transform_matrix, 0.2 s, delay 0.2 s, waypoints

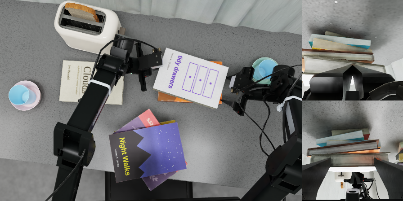R 434 -297 103, 18 70 -69, -95 31 6, 83. L 515 -44 97, 7 -71 -70, 99 12 -2, 0. Camera 310 -9 961, 10 -2 -99, -1 -100 2
right matrix: -0.259 -0.948 0.183 0.434 -0.646 0.311 0.697 -0.297 -0.718 0.062 -0.693 0.103; gripper: 0.083
left matrix: -0.092 0.993 0.072 0.515 0.690 0.116 -0.715 -0.044 -0.718 -0.016 -0.696 0.097; gripper: 0.000

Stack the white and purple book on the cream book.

right matrix: -0.246 -0.951 0.185 0.438 -0.622 0.302 0.723 -0.285 -0.744 0.063 -0.666 0.105; gripper: 0.084
left matrix: -0.080 0.996 0.044 0.505 0.665 0.086 -0.742 -0.059 -0.743 -0.030 -0.669 0.099
